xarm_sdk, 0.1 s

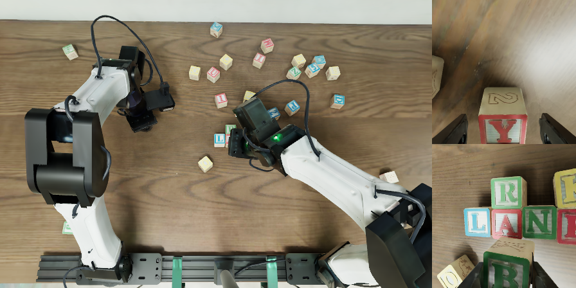R 307 -38 75, 31 27 -91, -1 -96 -28, 32. L 391 226 29, 0 0 -100, -90 -44 0, 54. Camera 62 34 787, 32 -2 -95, 0 -100 2
right.set_servo_cartesian([307.1, -37.9, 75.2, -162.6, -17.3, -6.2])
right.set_gripper_position(271)
left.set_servo_cartesian([391.2, 225.9, 29.2, -179.9, -0.3, -63.8])
left.set_gripper_position(452)

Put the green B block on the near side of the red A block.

right.set_servo_cartesian([290.2, -27.3, 80.3, -160.0, -17.6, -3.0])
right.set_gripper_position(176)
left.set_servo_cartesian([391.2, 225.7, 29.3, -179.9, -0.3, -63.9])
left.set_gripper_position(458)
